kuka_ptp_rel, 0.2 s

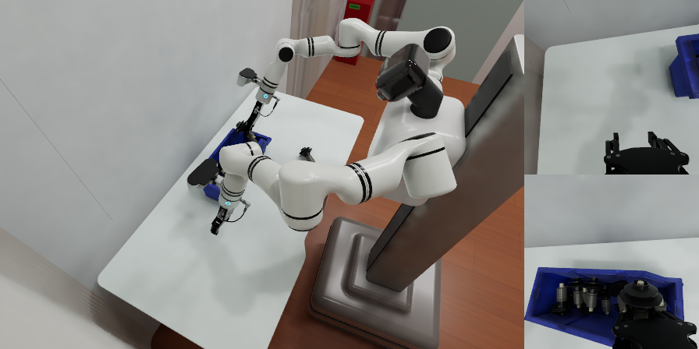R joints 70 92 -128 -38 88 59 19, 521 -72 152, 27 36 -89, 9 -93 -35, 29. L joints -55 -57 147 82 -82 -61 -33, 420 334 163, 25 9 -96, -10 -99 -12, 52. Camera 127 691 971, 25 -56 -79, -92 -40 0

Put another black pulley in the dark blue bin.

R: PTP_REL {A1 0.87, A2 4.75, A3 -0.37, A4 7.58, A5 -0.24, A6 -2.25, A7 -5.03}
R: GRIP(0.0)
L: GRIP(51.4)
